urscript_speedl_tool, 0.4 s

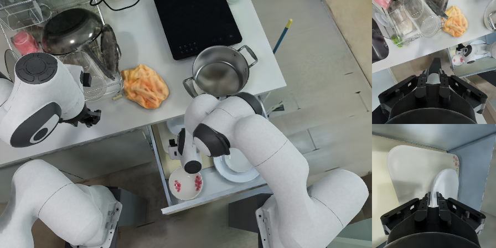R -8 1447 389, -11 78 62, -14 -63 77, 17. L -291 811 253, -8 100 0, 100 8 -4, 30. Camera 1126, 0 96 29, 100 0 0

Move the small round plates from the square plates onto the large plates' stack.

speedl(in_tool([-0.060, 0.042, -0.103, 0.01, -0.27, 0.35]), a=5) # right
rq_move(254) # right
speedl(in_tool([0.000, 0.000, 0.000, 0.00, 0.00, 0.00]), a=5) # left
rq_move(164) # left
